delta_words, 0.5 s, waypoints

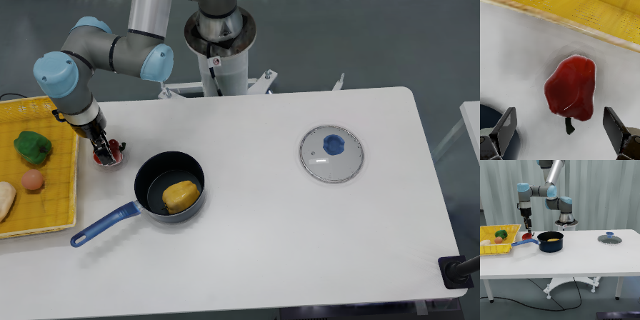R -356 908 483, 1 100 -2, -41 2 91, 88. Camera 992, -2 90 44, 100 2 0

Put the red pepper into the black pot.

R left 8 down 55 away 8 tipaway 1 cw 2 tipleft 1
